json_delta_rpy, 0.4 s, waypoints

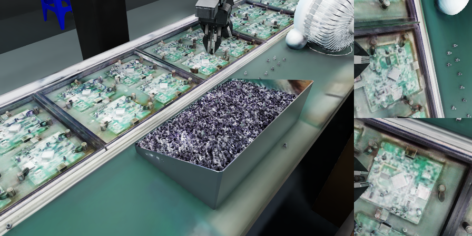R 323 1 20, 1 0 -100, -92 -38 -1, 10. L 292 126 13, 56 -16 -81, -26 -96 1, 0. Camera 771 -659 404, -51 57 -64, 74 67 1

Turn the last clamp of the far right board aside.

{"right": {"position": {"x": -1.5, "y": 1.7, "z": 7.0}, "rotation": {"roll": -0.3, "pitch": 0.6, "yaw": -6.7}, "grip": 0.19}, "left": {"position": {"x": -3.6, "y": 2.0, "z": -3.9}, "rotation": {"roll": 0.4, "pitch": 0.8, "yaw": 0.0}}}
